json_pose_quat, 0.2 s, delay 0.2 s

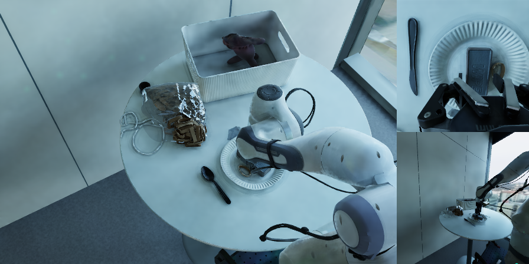R 375 -86 39, 0 0 -100, -18 98 0, 66. Camera -97 450 1206, 47 -31 -83, -55 -84 0
{"arm": {"position": [0.375, -0.086, 0.039], "rotation": [0.000, -0.091, 0.996, 0.000], "gripper": 0.066}}

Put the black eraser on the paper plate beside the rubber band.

{"arm": {"position": [0.375, -0.087, 0.079], "rotation": [-0.002, -0.091, 0.996, -0.002], "gripper": 0.088}}
